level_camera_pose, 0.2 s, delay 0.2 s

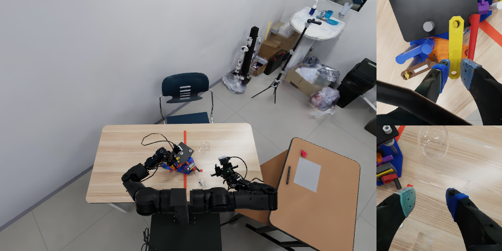R 181 1150 435, -25 64 73, 94 -1 33, 33. L -107 1200 473, 22 96 16, 62 0 -79, 13. Camera 1359, -1 85 53, 100 1 0
R545788359475564573594499533033 L473800368522596516562500421013

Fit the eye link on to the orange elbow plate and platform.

R545788359475564573594499533034 L473802368521597516561500421000
